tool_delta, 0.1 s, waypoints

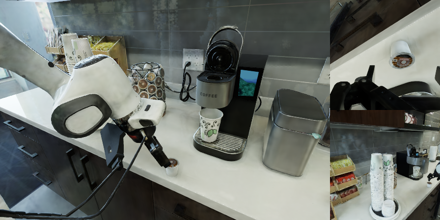R -21 381 410, 38 91 18, -40 -1 91, 88. Camera 478, -1 47 88, 100 3 0

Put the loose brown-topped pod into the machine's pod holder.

R490489506500500499500
